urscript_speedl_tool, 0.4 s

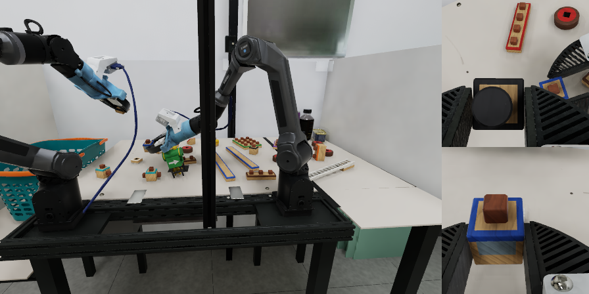R -249 237 749, -87 44 23, 13 -25 96, 31. L -323 89 698, 19 60 78, 92 16 -35, 31. Camera 318, 0 31 95, 100 0 0

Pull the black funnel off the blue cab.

speedl(in_tool([-0.025, -0.012, 0.063, 0.22, 0.25, 0.46]), a=5) # right
rq_move(255) # right
speedl(in_tool([-0.020, -0.052, -0.025, 0.05, -0.41, -0.49]), a=5) # left
rq_move(255) # left
